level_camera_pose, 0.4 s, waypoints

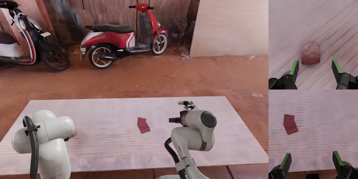R 314 745 448, -2 87 50, 100 1 2, 91. L -570 1098 504, 37 80 48, 80 -2 -59, 75. Camera 1159, 2 71 70, 100 -2 0
R579686362498587550600501502091 L358775376537580548580498441075

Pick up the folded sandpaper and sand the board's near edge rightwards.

L357774378537578550580500441075
